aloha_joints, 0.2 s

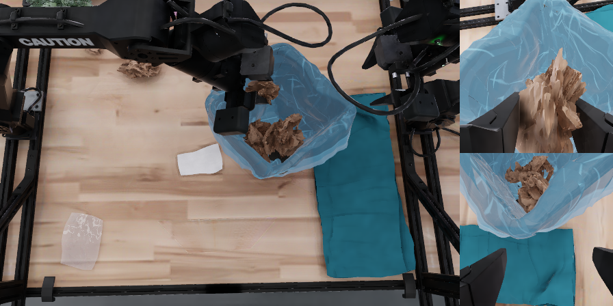R joints 7 57 74 -82 0 1, -17 -263 276, -4 43 -90, 100 9 0, 64. L joints -2 114 120 -52 -1 6, -31 -77 283, -3 -67 -74, -99 13 -8, 31. Camera -286 -10 875, 24 -1 -97, -2 -100 1
[-0.039, 1.988, 2.101, -0.912, -0.017, 0.109, 0.38, 0.128, 0.992, 1.293, -1.423, 0.007, 0.010, 0.80]

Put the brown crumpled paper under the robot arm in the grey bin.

[-0.050, 2.148, 2.160, -0.767, -0.020, 0.026, 0.00, 0.128, 0.992, 1.293, -1.423, 0.007, 0.010, 0.80]
